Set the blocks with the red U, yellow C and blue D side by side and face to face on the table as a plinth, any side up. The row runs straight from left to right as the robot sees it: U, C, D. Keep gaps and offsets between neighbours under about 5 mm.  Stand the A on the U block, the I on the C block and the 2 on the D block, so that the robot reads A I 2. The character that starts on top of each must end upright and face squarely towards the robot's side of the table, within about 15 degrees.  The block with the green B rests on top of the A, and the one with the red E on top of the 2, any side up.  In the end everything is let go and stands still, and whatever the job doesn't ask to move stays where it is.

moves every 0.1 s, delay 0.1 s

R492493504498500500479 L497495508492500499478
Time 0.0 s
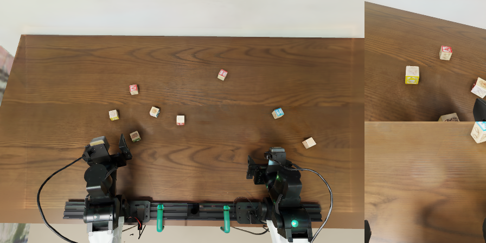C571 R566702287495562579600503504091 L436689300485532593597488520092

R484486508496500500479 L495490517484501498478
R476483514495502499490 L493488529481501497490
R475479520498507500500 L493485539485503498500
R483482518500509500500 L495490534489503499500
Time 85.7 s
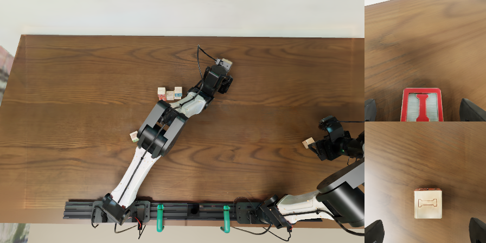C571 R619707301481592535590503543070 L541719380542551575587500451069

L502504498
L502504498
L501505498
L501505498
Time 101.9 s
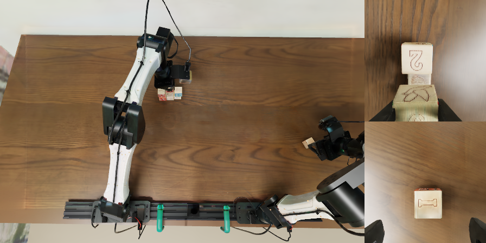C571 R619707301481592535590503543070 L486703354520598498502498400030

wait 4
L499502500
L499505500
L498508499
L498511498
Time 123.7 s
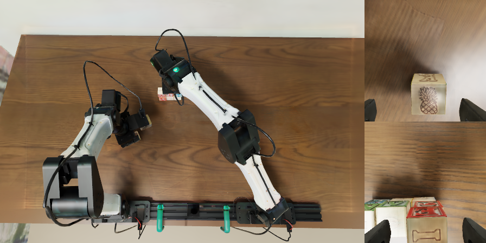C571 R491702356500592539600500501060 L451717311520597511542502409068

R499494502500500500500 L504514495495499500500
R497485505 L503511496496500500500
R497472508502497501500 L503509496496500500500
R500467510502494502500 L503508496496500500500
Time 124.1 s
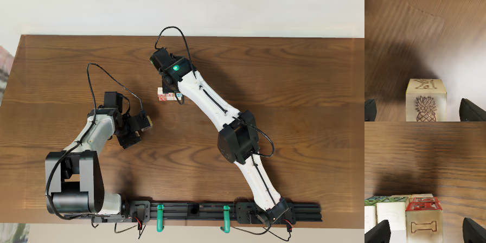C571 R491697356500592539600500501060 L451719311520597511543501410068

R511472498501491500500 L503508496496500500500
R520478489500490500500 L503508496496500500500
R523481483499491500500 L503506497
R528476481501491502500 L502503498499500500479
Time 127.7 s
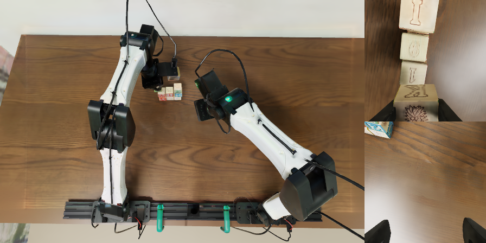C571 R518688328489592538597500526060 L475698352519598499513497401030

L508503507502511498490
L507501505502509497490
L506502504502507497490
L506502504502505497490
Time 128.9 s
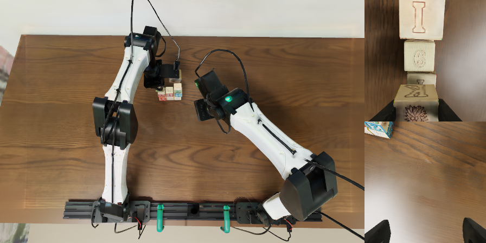C571 R518688328489592538597500526060 L476702354519598499504498400030

L505499500500502498490
L504499500500502498490
L503499500
L503499500
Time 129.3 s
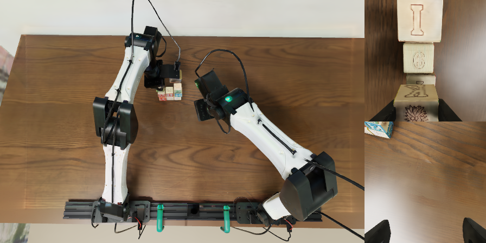C571 R518688328489592538597500526060 L477702354519598499503498400030

L502500500
hold
hold
hold
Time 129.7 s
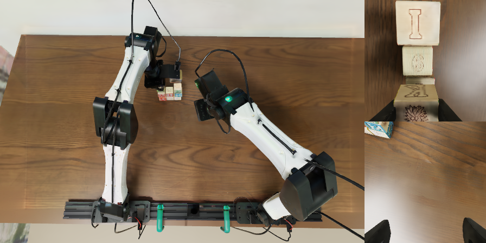C571 R518688328489592538597500526060 L477702354520598498502498400030

hold
L500509500498500500490
L499518499496500501490
L499520498495500501490
L499517499496500501490
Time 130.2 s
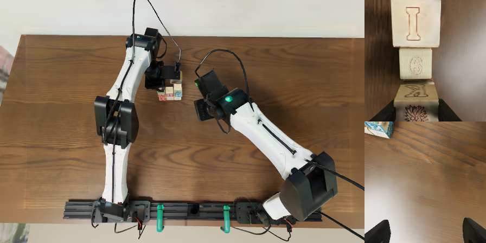C571 R518688328489592538597500526060 L478706353520598495502495400030

L499508499
L499506499499500500490
L499506499499500500540
L499505498498500501540
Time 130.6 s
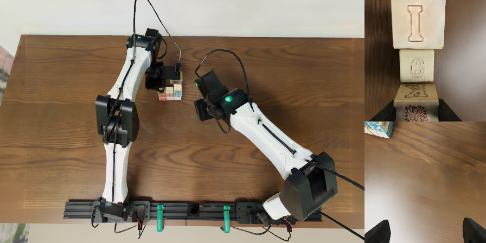C571 R518688328489592538597500526060 L478706354520598496502495400039

L499504498499499500530
L499502499
L499494501
L499487504
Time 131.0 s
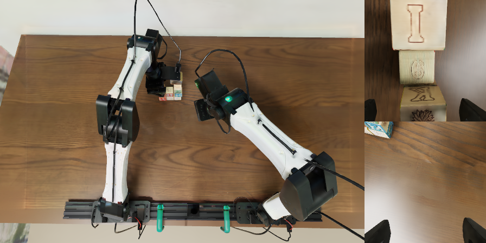C571 R518688328489592538597500526060 L478706354520598495502494400068

L498467507503492499500
L496452508506484497500
L487458493504478497500
L479464480502475497500
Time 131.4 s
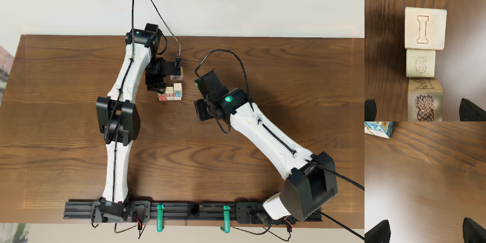C571 R518688328489592538597500526060 L478700354521598496507494400068

L478470478501479497500
L475475476502479497500
L475485472503479497500
L477488472502482498500
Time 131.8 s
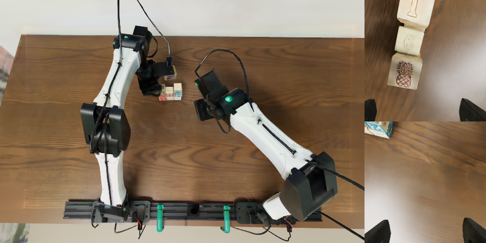C571 R518688328490592538597500526060 L472696346524597501528494404068

L476486471503481498500
L476487470504480497500
L479489472503482497500
L480488475503483498500
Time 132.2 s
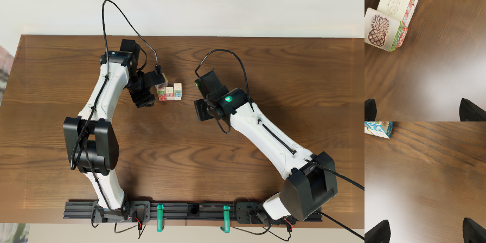C571 R518688328490592538597500526060 L465695337525597506544494410068

L483489478503485498500
L484490478503486498500
L485489482503487498500
L488490486503489499500
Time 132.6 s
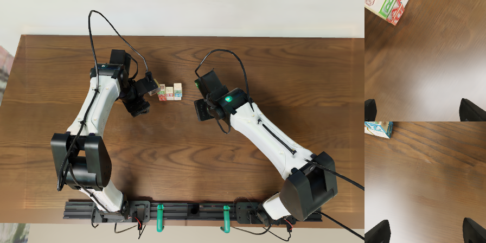C571 R518688328490592538597500526060 L461695331526596510553495415068

L489490489503492499500
L490490490503494500500
L490489491503495500500
L490489491503496500500
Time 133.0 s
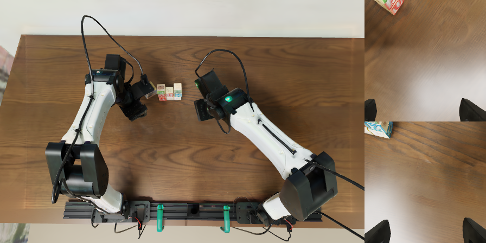C571 R518688328490592538597500526060 L459694328526596511557494418068

L489490491503497500500
L490490490502497500500
L492491492502498500500
L494492493
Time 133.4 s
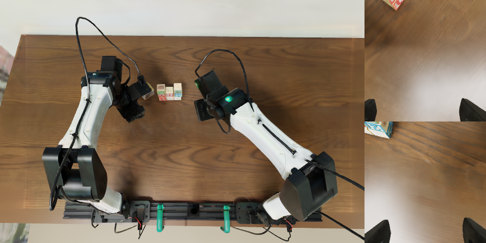C571 R518688328490592538597500526060 L457693327526596513558495419068

L495493494
L495493494
L495493494
L495493494
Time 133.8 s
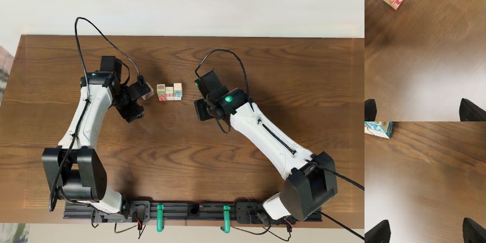C571 R518688328490592538597500526060 L457693326526596513559495419068

L496493496
L498496497
L499499498
hold
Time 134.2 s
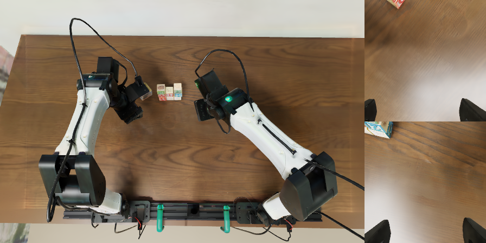C571 R518688328490592538597500526060 L456691326526596515559496419068

hold
hold
hold
hold
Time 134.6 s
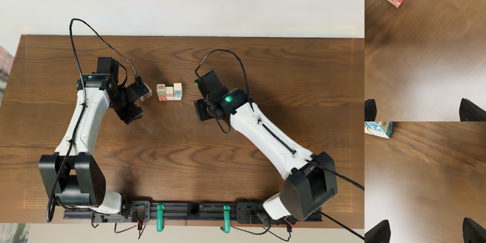C571 R518688328490592538597500526060 L456691325526596514559496420068

hold
hold
hold
hold
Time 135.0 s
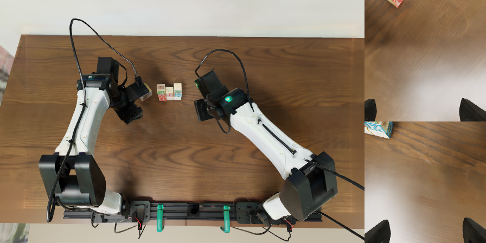C571 R518688328490592538597500526060 L456691325526596514559496420068

hold
hold
hold
hold
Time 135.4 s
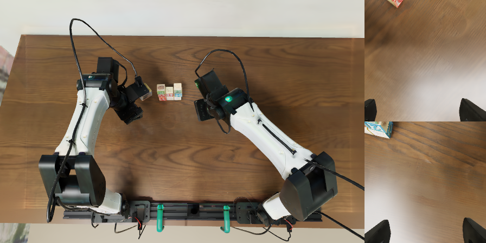C571 R518688328490592538597500526060 L456691325526596514559496420068

done
